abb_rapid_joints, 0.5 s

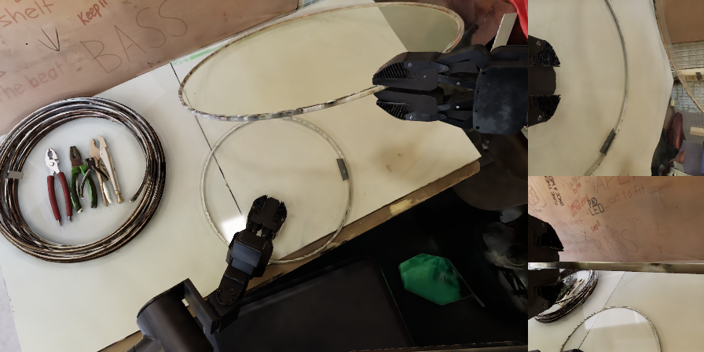R joints 17 -48 -33 -154 -178 -19 -67, 373 -190 347, 59 60 -54, -65 -4 -76, 7. L joints -19 51 -74 -123 41 12 28, 325 -17 22, 63 -61 -48, -69 -72 1, 0. Camera 212 40 764, 23 -8 -97, -35 -94 -1
T_ROB_R: MoveAbsJ [16.6,-48.0,-33.3,-154.1,-178.5,-19.2,-66.7], vmax, fine, tool0;
T_ROB_R: g_MoveTo 6.5;
T_ROB_L: MoveAbsJ [-19.4,51.5,-74.5,-123.2,40.7,12.0,28.2], vmax, fine, tool0;
T_ROB_L: g_MoveTo 0.0;

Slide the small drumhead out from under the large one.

T_ROB_R: g_MoveTo 0.0;
T_ROB_L: MoveAbsJ [-14.8,59.2,-76.7,-126.9,37.5,6.7,29.0], vmax, fine, tool0;
